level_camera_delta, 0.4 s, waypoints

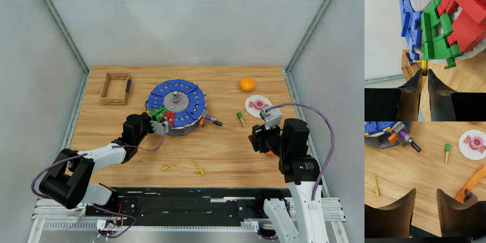R 254 723 356, -32 54 78, 92 -1 38, 36. L -180 829 520, 30 38 88, 20 87 -44, 9. Camera 941, -2 86 50, 100 2 0

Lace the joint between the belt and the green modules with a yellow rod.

R500501500499500500501 L500500499500501500491
